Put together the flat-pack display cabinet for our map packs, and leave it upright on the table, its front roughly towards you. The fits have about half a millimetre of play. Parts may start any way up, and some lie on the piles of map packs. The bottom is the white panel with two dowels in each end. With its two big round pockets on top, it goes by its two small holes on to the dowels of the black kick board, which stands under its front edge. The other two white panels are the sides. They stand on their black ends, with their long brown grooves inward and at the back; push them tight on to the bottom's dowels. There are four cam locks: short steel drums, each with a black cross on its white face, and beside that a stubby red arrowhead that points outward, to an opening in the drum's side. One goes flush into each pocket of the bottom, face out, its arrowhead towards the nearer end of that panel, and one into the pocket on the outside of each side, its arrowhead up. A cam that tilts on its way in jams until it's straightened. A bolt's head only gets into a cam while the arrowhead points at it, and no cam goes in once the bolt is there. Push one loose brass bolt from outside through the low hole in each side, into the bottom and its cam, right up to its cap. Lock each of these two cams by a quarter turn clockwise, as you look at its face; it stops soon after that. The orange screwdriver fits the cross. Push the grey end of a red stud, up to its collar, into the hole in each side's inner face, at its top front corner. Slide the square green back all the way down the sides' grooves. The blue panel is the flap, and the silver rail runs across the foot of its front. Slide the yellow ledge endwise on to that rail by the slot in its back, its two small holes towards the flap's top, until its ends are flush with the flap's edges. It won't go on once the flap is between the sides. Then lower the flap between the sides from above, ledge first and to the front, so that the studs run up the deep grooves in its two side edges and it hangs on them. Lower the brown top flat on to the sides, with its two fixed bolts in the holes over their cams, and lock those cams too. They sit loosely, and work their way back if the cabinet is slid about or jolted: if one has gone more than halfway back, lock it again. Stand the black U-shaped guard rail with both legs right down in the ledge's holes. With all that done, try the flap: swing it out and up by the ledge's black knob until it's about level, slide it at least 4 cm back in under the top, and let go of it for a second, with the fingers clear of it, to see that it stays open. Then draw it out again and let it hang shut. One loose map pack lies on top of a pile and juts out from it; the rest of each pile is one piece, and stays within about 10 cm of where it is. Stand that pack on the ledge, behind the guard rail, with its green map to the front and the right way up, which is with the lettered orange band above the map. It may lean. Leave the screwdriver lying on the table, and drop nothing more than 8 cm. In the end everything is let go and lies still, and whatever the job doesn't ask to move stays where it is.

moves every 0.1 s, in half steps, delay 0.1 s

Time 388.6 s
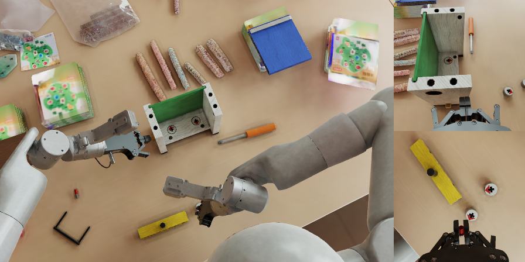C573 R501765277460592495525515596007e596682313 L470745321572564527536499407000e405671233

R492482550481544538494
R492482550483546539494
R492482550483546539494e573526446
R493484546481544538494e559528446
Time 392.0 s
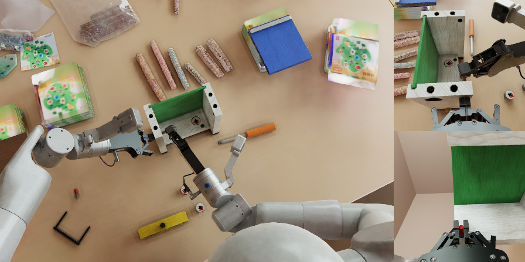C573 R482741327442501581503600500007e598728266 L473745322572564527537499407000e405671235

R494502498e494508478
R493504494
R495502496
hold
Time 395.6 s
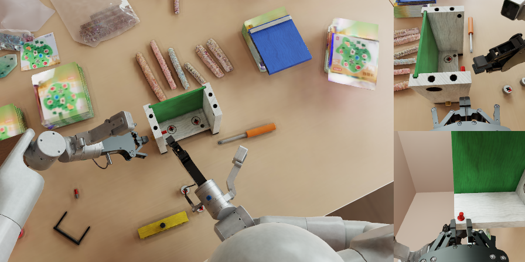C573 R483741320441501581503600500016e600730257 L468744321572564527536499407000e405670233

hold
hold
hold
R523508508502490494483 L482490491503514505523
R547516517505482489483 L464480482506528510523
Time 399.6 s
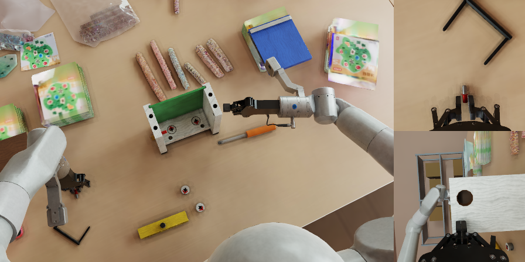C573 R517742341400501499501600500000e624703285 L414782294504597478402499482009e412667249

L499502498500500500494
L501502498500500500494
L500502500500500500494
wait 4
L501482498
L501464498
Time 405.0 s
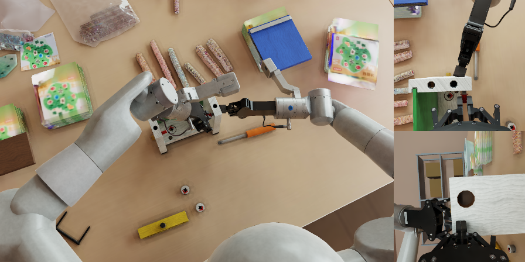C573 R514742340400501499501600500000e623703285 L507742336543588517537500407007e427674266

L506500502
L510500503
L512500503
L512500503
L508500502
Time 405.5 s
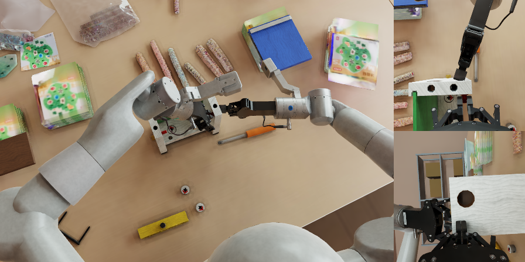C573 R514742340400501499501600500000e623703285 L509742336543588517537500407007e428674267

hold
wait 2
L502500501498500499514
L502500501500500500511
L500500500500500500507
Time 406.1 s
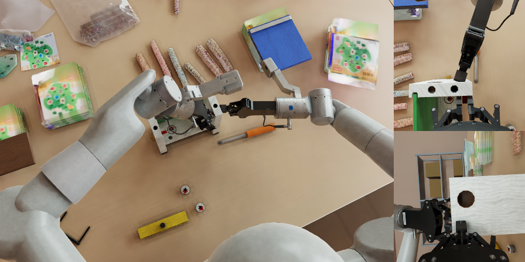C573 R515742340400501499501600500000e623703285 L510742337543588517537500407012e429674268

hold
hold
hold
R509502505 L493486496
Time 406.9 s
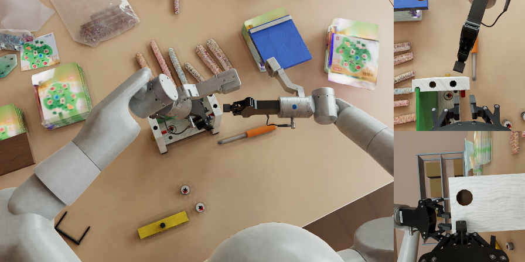C573 R518742341400501499501600499000e624703285 L508737336544588517537499407016e427672266

R507498506 L494494500
R503498503
hold
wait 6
R514506510500516500529 L491508481501514502512
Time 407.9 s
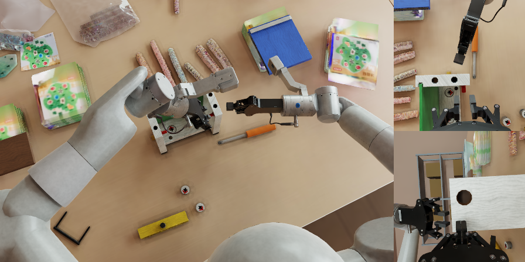C573 R519742342400501499501600499000e625702284 L506735335544588517537500407016e425670265

R527514522500530500529 L482516460503528505512
R549532526498546499523 L468530437502544507508
R561538534498560499506 L462536421504556509500
R567546527497562497500 L455540415504556509500
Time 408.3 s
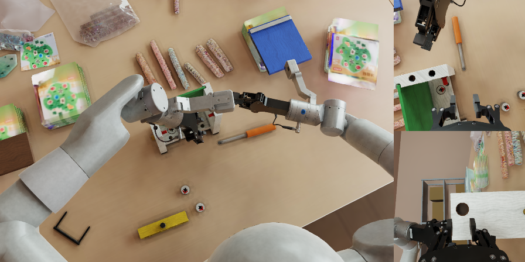C573 R526744350404499527499600501028e630702278 L502739325544589508512503401028e422667262

R565544526496562499500 L458538414504558509500
R565544528496562501500e504536426 L458540414503558511500
R563544528496562501500e487552422 L460538412502558509500e481498478
R563544526496564501500 L458538412502558509500e482500476
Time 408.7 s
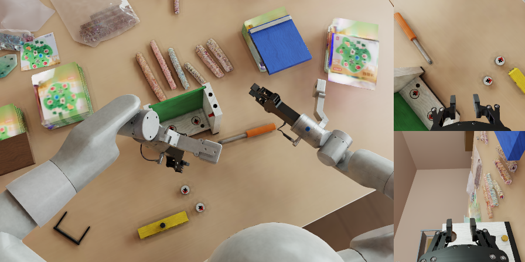C573 R541751359427499568501600502029e633705265 L494747307537592492468505405028e417664257

R561542527497564503500 L458540412502558509500
R559538533499564504500e433574436 L461540410502558509500
R559538533497564503500e411580438 L460538414504558509500
R564542532496568505500 L460536412504558509500
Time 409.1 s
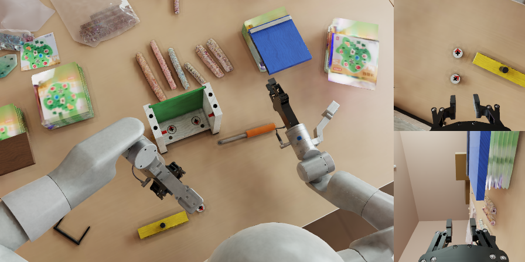C573 R554758367466499594502600502029e623717254 L485755290525595481430504428028e414663253

R561538534499566504500 L461536410502558509500e493482490
R543526531499552504500 L466530426500548506500e497480497
R532518526499540504500e411536500 L472522444500536506500
R517508515499522502500e443520495 L485512471501518504500
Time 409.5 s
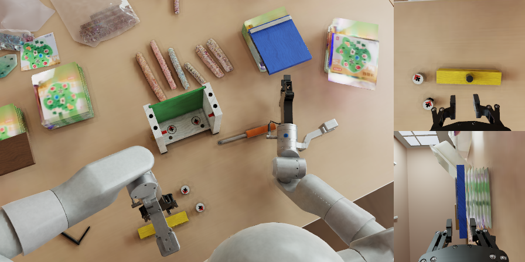C573 R567765373508499600501600501029e605728250 L477762274511597476408501460028e413661251

R501508502499506504500 L499504489
hold
hold
hold
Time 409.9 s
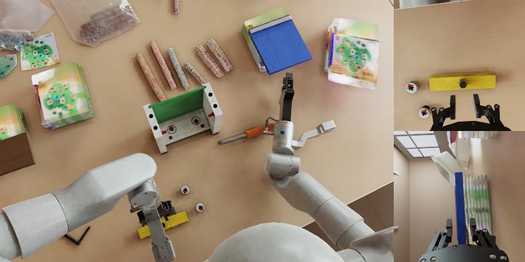C573 R568766374513499599500600501029e599731250 L476763271509597476407500464028e412661251

hold
R503500518 L502520494
R504500537500502500500 L503538490
R505496549 L504548485
R505498551 L504550485
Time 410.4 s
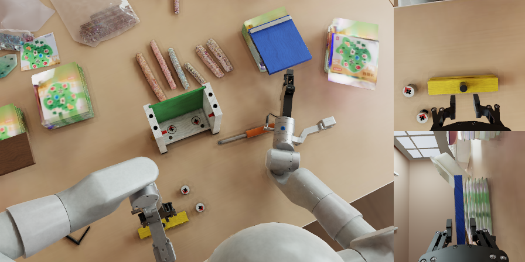C573 R569766379514499599500600500029e598731252 L477768270509597477407500464028e413663252

R506498545 L504546485
R506496539 L504540487
R502498521498500499471 L502522492498500499472
R500498508500500500471e490502499 L502506494498500499472
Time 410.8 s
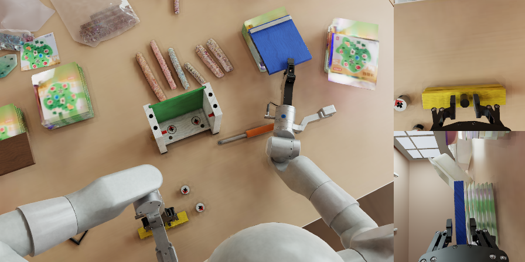C573 R570766387514500599500600500023e596731258 L477776268509597476407500464022e414668253

R499500502500500500483e489504495 L501502498500500500484
R498502499500502500487 L501502498500500500487
R498500499500500500486 L501502498500500500487
R498500499500500500486 L501502498500500500487
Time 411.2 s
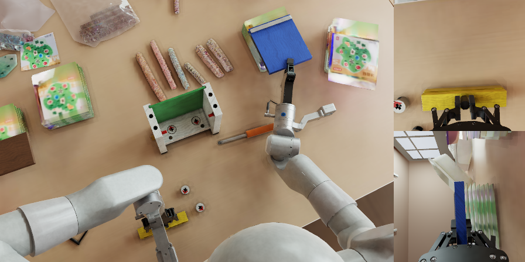C573 R570766387515500599500600500015e594731258 L477776268509597476407500464014e414668253

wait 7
R500482500 L500482500
R500462500 L500462500
R481446493501482490490 L509436513505506497490
R462444487500466479490 L521420522511512497490
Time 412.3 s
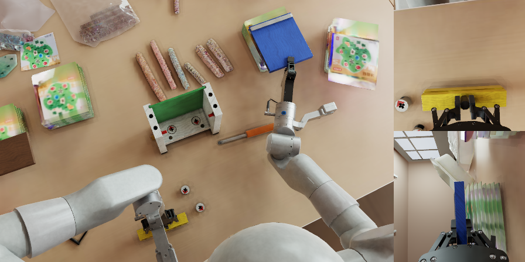C573 R569761387513500599501600500015e598730258 L478771267509597476406500465014e414666253

R457442484499452473490 L552418545524528496490
R450438484498444470490 L577422565535542493490
R461422489500442469490e608430515 L590422571540548492490
R469412498501438473490e597420523 L589422568540550492490
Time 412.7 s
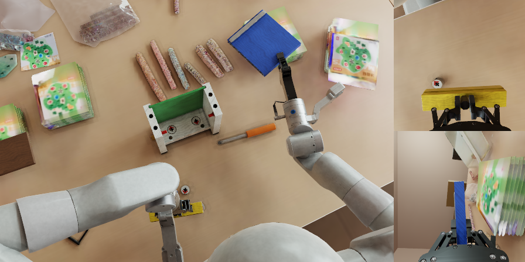C573 R558749384477503597519598501015e618720259 L489756277508599492401507487014e417658257

R484400506500440477490 L591420567540550492490
R492392512500440479490 L591420567539548494490e546454538
R489392511498440479490 L591420567537550494490e545460533
R485398508496442476490 L591420567538550492490
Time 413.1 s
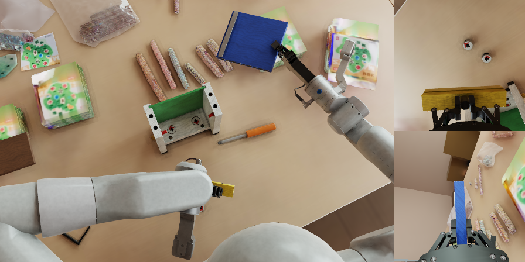C573 R551732383436513576531594511015e634703267 L508740291515598515404511526014e425650265

R472412496492444475490 L591420569540546492490
R460420487490444475490 L591420569539546494490
R443430474492444477490e460492576 L574434554531538494490
R432432469493446479490e445494584 L555448542524528494490e513510512
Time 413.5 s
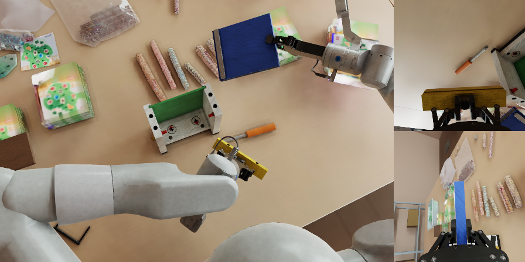C573 R544719378414534539543588518015e634691280 L526725304528590533420503559014e433646270

R412436451494442478490 L529472523513516497490e504514507
R404434442496438476490 L512492503
R407432439502440478490
R425436434508440471490e456294585 L501496502
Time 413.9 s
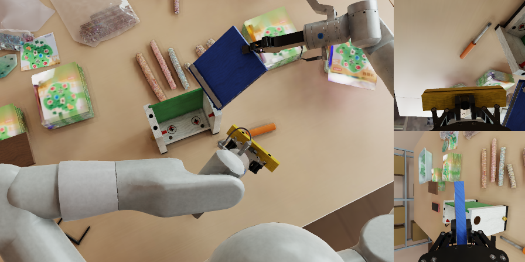C573 R527712366413549500547583531015e624684297 L531720308533587537426500567014e434647271

R460442443522458475490e484332541 L501496502
R487448451533472480490e513374504 L501496502
R503458476525488490490e520430487
R505474495508498500490
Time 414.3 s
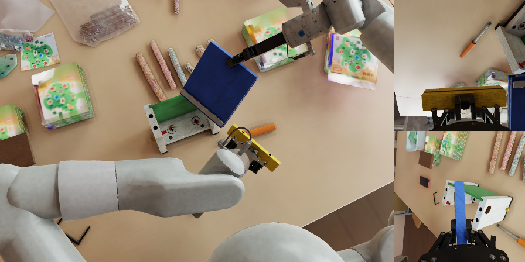C573 R520706356422561487548571551015e622662304 L532720308534586537426500567014e434647271

R502492501
hold
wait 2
L493502504500498500508
L488504507
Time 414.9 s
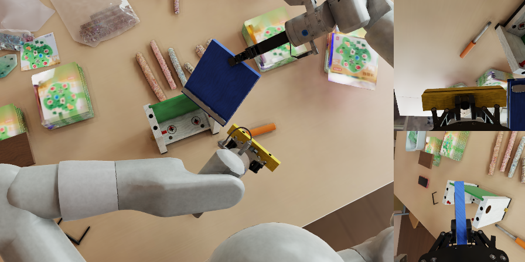C573 R520704355422561488548570553015e624660303 L532720308534586538426500567014e434647271

L483506508
L481506507
L485506508
L490504507
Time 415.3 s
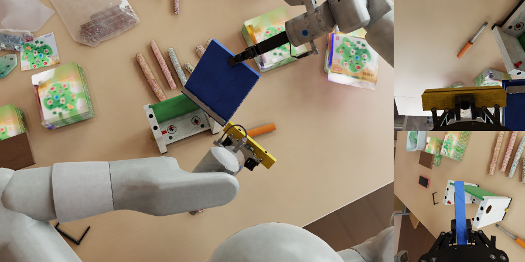C573 R520704355422561488547571553015e624660303 L529720310534586538426499567014e432647270

L491504504
L491504504
L491504504
L490502506
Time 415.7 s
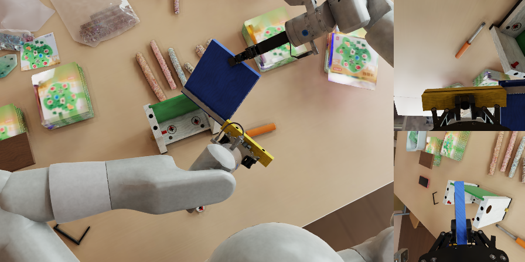C573 R520704355422561488547571553015e624660303 L528720311534586538426499567014e431648269

L490504507
L489504511
L492504508
L495502503
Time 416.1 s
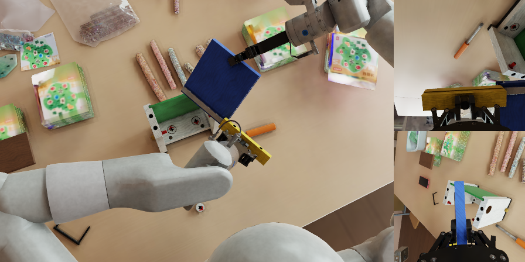C573 R520704355422561489547571553015e624660303 L527721312534586538426500567014e430648269

L496502501
L495502503
L496502501
L496502501
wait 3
L490500507
L482500514
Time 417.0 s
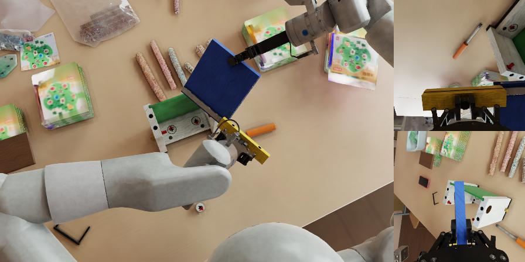C573 R520704355422561488547571553015e624660303 L526721313533586538426500567014e430648268

L479500517500502500500
L479500517
L477500516
L477500516
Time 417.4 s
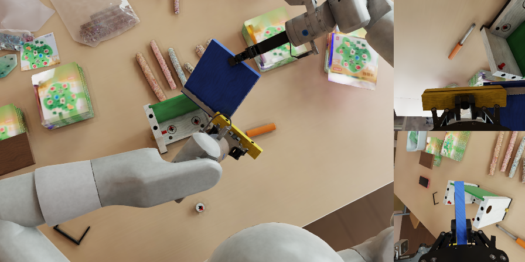C573 R520704355422561488547571553015e624660303 L521721316534586538426499568014e427649266

L487502511
L495502503
hold
hold
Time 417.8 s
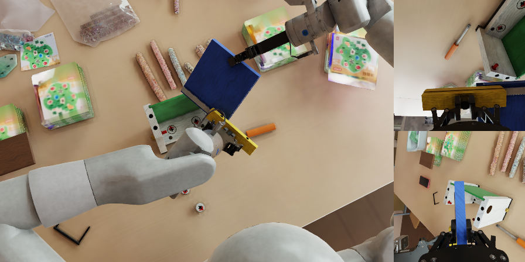C573 R520703355422561488547571553015e624660303 L519720318534586538426499567014e426649265

L501500498500502500514
hold
L501500498500500500496
L501500498500500500491
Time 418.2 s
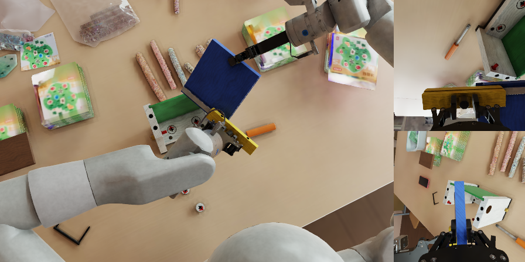C573 R520704355422561488547571553015e624660303 L519721318534586538426499568024e426649265

L502500501500500500494
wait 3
L500498500
L499496498
L483496516
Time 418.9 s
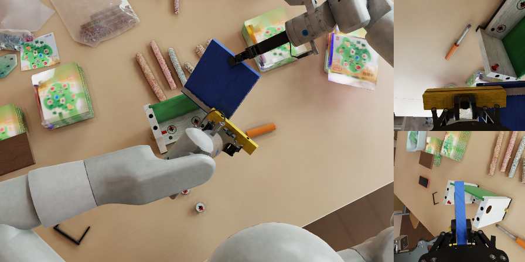C573 R520704355422561488547571553015e624660303 L519721318534586538426499568016e425649265

L468498533
L457498542
L456500538
L456500538
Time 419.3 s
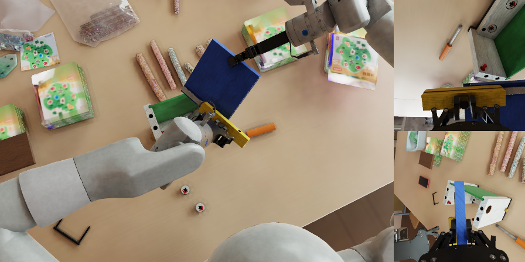C573 R520704355422561489547571553015e624660303 L513721323534586537427499568016e423650263

L458498538
L458498538
L459498536
L467498528
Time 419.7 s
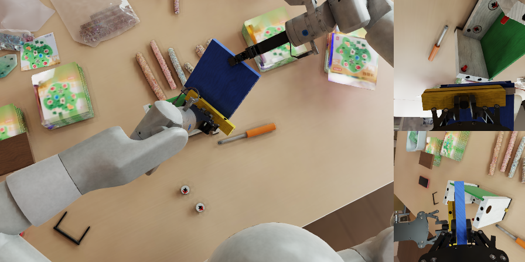C573 R520704355422561489547571553015e624660303 L505721331534586538427499568016e421651261

L476498520
L487500511e501486498
L493500504e501486498
L495498503
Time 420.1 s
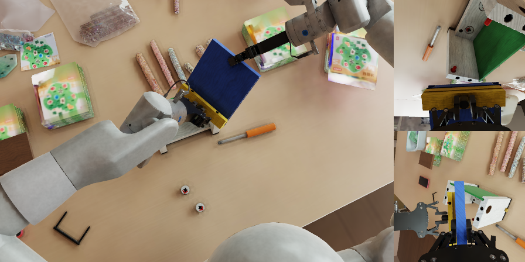C573 R520704355422561489547571553015e624660303 L501721334534586538426500568016e420651260

hold
hold
L500498500500500500506
L500500500500500500506
hold
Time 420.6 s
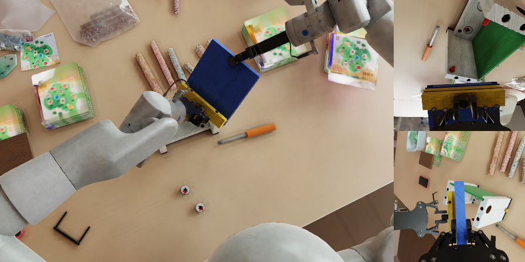C573 R520704355422561489547571553015e624660303 L501720334534586538426499568019e420650260

hold
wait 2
L494482492
L485464486
L481454484
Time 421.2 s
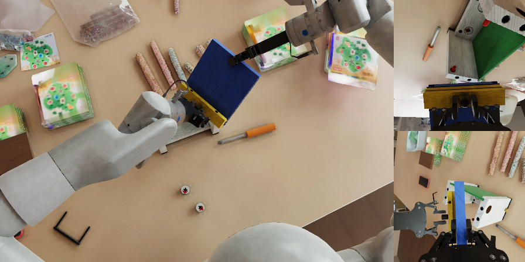C573 R520704355422561489547571553015e624660303 L500719333534586537426500568021e420649259

L484454483
L490472491e495474482
L496490499e500482492
hold
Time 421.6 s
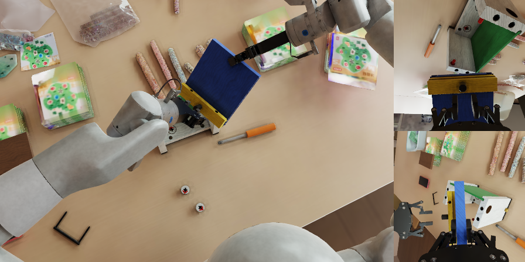C573 R520704355422561489547571553015e624660303 L498712331534586538426499568021e417645255

hold
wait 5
R500488500505492495490 L493500490502496486500
R500474500510482493490 L485502479504492472500
R492458500515476492490 L468508466505486458500
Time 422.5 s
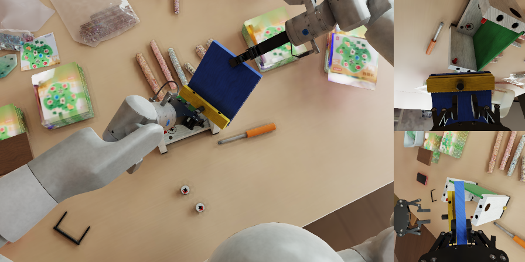C573 R521703355424564486547568556015e622659304 L497712330539583539425504566021e415646250

R488456497517472492490e466438518 L464508457506484448500
R480460488523468492490 L459512453505482445500
R470466481527466493490 L459514453507482446500
R454482462529462493490 L458516451505482443500
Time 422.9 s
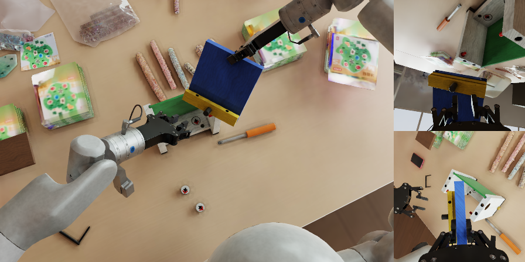C573 R518696353432570479536557574015e616650307 L491712322562560550425528560021e403657228

R447490452531458494490 L458516451503480443500
R446494450530458496490e465454507 L457518453505480445500
R448496455528462495490e463454504 L458518451504482447500
R452496456529462493490 L458520451504482447500
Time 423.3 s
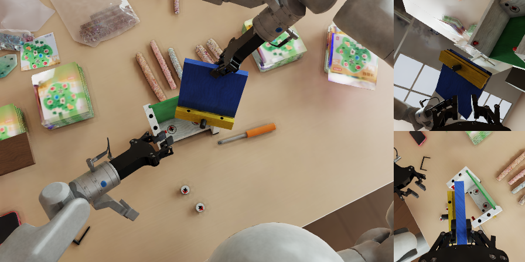C573 R508695344441577476514539591015e609644309 L483712312575527561436555554021e401664207

R450496455528462495490 L455520452505482445500
R447502450530458496490 L464522459502486457500
R446504450535454495490 L473522470500488469500
R459510460528462497490 L486512484498494483500
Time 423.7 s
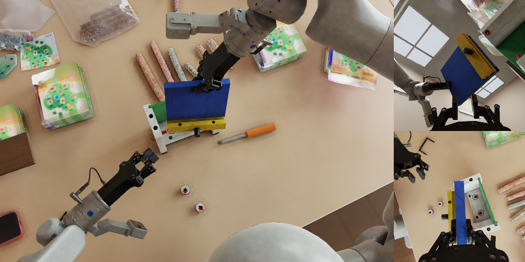C573 R498695334450584478486518597015e602638311 L476713304571497570453573551021e402667201

R472514474521470500490 L498512493
R488520492516476500490
R497524497514480502490
R501516502508490500490
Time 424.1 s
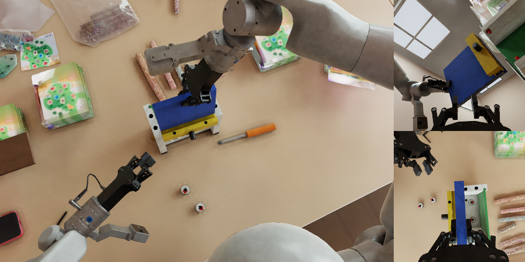C573 R493698329455587480465504594015e597635312 L475715303570494571456575549021e402667201

R501506502
R499500504
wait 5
R501508504503500503490
R503518505
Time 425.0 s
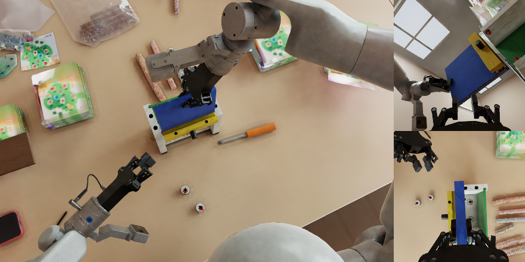C573 R493700329455587481463501593015e597636312 L475715303570494571456575549021e402668201

R506518500
R502514499
R500510500
R502510501
